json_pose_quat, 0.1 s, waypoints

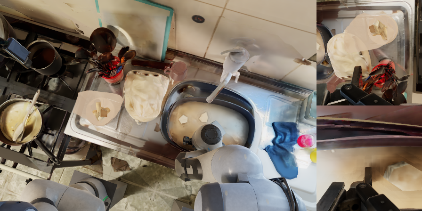R 345 -132 126, 0 0 -100, -15 99 0, 62. L 332 434 694, -10 -23 -97, 0 97 -23, 88. Camera 186 -1 1368, 22 7 -97, 30 -95 0
{"right": {"position": [0.345, -0.132, 0.126], "rotation": [0.001, 0.074, -0.997, 0.000], "gripper": 0.062}, "left": {"position": [0.332, 0.434, 0.694], "rotation": [0.048, -0.006, -0.992, 0.118], "gripper": 0.088}}

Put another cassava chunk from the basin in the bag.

{"right": {"position": [0.343, -0.132, 0.131], "rotation": [0.001, 0.078, -0.997, -0.002], "gripper": 0.063}, "left": {"rotation": [0.050, -0.009, -0.992, 0.117]}}
